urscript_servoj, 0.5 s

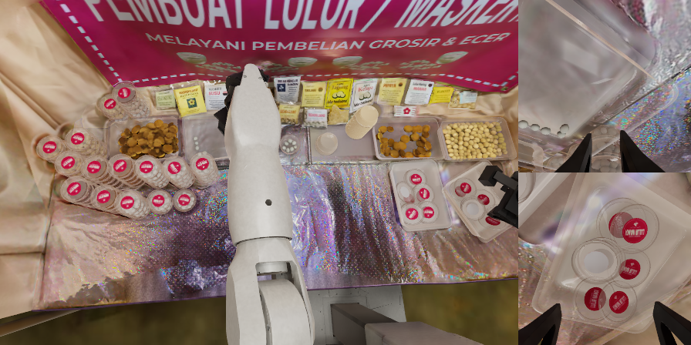R joints 13 -17 11 110 87 -53 93, 378 -238 97, 6 -12 -99, 79 -60 12, 74. L joints 20 21 -7 -64 -81 41 94, 565 429 72, -18 17 -97, -71 -70 1, 23. Torso joints -168. Base. Camera 272 394 775, 28 -4 -96, -3 -100 3
servoj([0.2277, -0.2925, 0.1919, 1.9142, 1.5140, -0.9236, 1.6206]) # right
rq_move(45) # right
servoj([0.3453, 0.3718, -0.1144, -1.1096, -1.4136, 0.7165, 1.6362]) # left
rq_move(191) # left
set_torso([-0.168])
set_base([0.000, 0.000, 0.0000])

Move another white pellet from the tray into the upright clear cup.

rq_move(44) # right
servoj([0.4342, 0.3958, -0.0367, -0.8400, -1.4001, 0.6624, 1.4788]) # left
rq_move(188) # left
set_base([0.000, 0.000, -0.0001])
